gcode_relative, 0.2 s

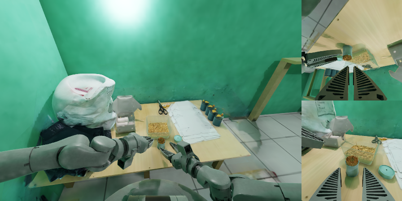R 492 -65 61, 79 43 -44, 48 -88 0, 64. L 478 28 140, 65 -46 -60, 58 82 0, 12. Base. Camera 37 27 678, 84 0 -54, 0 -100 0

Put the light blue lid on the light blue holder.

T1 G91 G1 X-2.1 Y-3.3 Z6.0 A-1.1 B1.9 C3.9 S64.4
T2 G91 G1 X0.0 Y0.0 Z0.0 A0.0 B0.0 C0.0 S12.7
